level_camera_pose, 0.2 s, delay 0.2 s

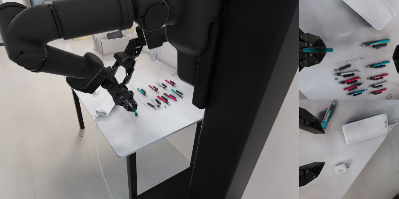R -179 529 1018, -46 89 1, -78 -41 48, 71. L -71 557 800, 37 83 41, 83 -49 26, 11. Camera 617, 1 54 84, 100 -1 0
R455632505454589501422459548071 L482639450537583541583451526011

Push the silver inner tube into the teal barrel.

R460634496466594498408467521070 L481640447537584540583451526000
